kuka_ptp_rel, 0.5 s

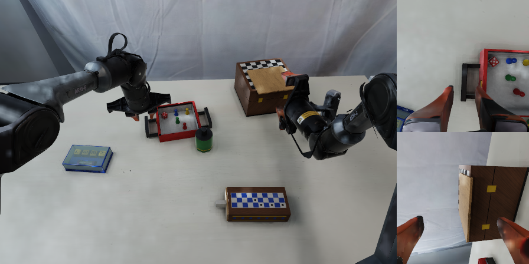R joints -1 117 -44 -12 -59 95, 491 -277 123, 98 14 -16, -16 -3 -99, 100. L joints -17 129 -102 11 54 -40, 477 120 74, 33 5 -94, 17 -99 1, 29. Camera -75 -37 592, 68 0 -73, -3 -100 -3

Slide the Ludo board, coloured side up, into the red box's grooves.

R: PTP_REL {A1 -0.80, A2 2.02, A3 -5.65, A4 -3.24, A5 2.73, A6 1.98}
R: GRIP(90.2)
L: PTP_REL {A1 0.17, A2 2.58, A3 1.24, A4 0.44, A5 -3.71, A6 -0.71}
L: GRIP(29.7)
